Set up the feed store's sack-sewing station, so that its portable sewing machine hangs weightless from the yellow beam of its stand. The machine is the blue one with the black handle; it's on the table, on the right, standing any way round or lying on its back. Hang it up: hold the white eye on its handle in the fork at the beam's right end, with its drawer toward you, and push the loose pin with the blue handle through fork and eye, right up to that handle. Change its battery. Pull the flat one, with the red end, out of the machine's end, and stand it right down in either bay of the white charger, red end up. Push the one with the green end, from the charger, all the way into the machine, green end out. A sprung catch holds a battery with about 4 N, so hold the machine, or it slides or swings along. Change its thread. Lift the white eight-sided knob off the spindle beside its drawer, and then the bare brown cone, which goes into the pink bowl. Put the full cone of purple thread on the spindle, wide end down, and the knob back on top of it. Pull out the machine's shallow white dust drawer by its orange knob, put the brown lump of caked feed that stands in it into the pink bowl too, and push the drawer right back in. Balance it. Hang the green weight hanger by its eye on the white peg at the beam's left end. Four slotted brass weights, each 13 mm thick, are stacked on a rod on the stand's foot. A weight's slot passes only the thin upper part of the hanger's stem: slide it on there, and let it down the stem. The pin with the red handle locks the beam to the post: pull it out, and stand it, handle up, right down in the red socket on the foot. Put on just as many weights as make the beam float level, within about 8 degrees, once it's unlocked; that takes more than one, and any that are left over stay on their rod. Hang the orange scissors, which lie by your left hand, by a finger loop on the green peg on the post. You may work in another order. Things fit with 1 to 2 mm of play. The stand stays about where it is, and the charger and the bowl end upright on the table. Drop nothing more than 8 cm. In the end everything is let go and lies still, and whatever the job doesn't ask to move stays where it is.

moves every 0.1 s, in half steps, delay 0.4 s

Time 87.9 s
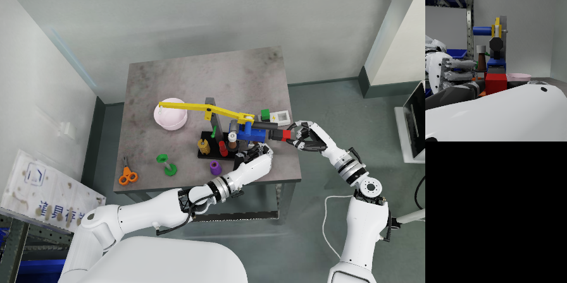C562 R527703352406467509512496599024e549706253 L502716350507551586599505489013e400688287

L505504473
L508504477
L508504483
L508504481
L508504479
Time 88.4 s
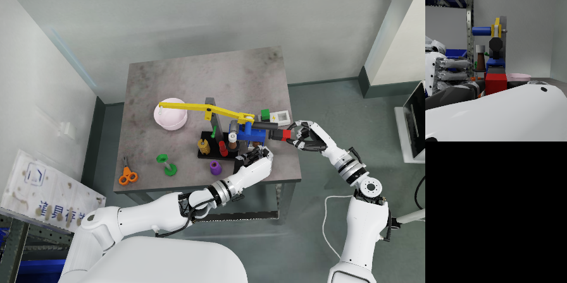C562 R527703352406467510512495599024e549706253 L502715347506551586599505490013e399689286

L509504475
L508504479
L508504485
L507504489
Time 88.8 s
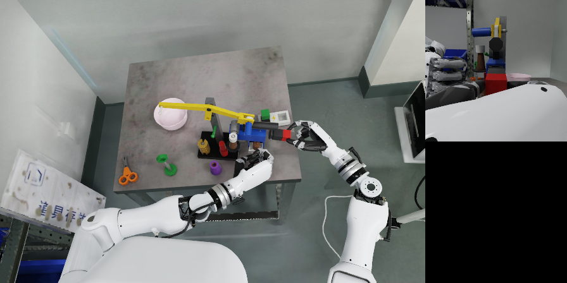C562 R527703352406467510512495599024e549706253 L502716344506551586599505490013e399690286

L507504489
L507504489
L507504489
L505504491
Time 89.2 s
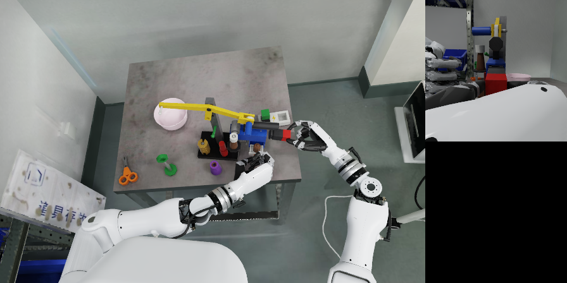C562 R527703352406467510512495599024e549706253 L502716343506551586599505490013e399690286

L505502493
L504502496
L504502498
hold
hold
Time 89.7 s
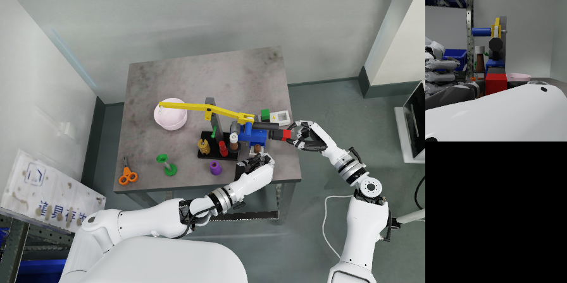C562 R527703352406467510512495599024e549706253 L503716342506551586599505489013e399690286

hold
hold
hold
hold
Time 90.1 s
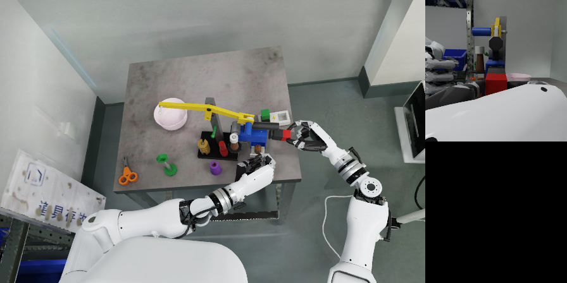C562 R527703352406467510512495599024e549706253 L503716342507551586599505489013e399690286

hold
hold
L500502500500498500520
L500502500500498500520
L498500500500500500513
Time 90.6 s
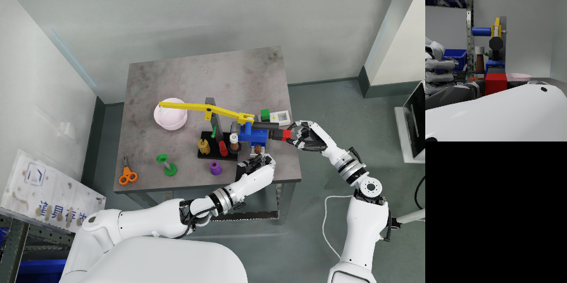C562 R527703352406467510512495599024e549706253 L503716342507551586599505489013e399691286

L496496504500498498505
L496496504
L498496502
hold
hold
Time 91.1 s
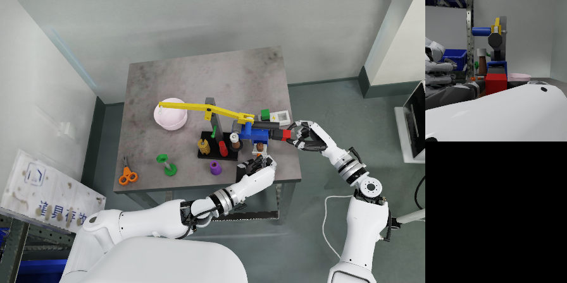C562 R527703352406467510512495599024e549706253 L503717341507551585599506489024e399691285

hold
hold
hold
hold
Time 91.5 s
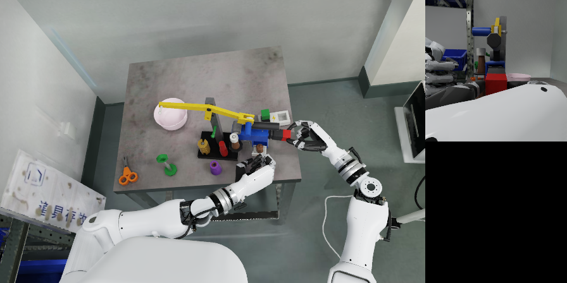C562 R527703352406467510512495599024e549706253 L503716342507551586599505489024e399691285

hold
hold
hold
hold
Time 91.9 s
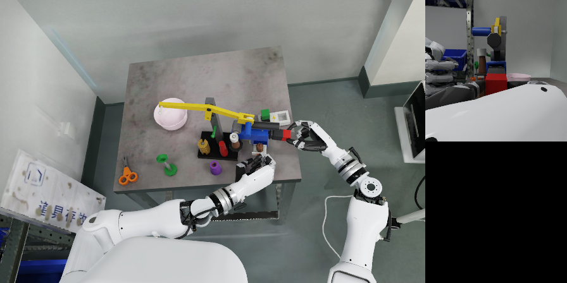C562 R527703352406467510512495599024e549706253 L503716342507551586599505489024e399691285

hold
hold
hold
hold
hold
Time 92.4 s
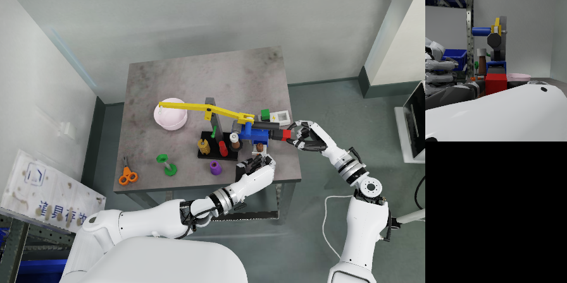C562 R527703352406467510512495599024e549706253 L503716342507551586599505489024e399691285

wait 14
R508500497 L498488482
R516500496 L496478464
R522500496 L499476472501504494500
R522500498 L499480488501504490500
R514500499 L499482510500504484507
R506498499 L504482520500504482507
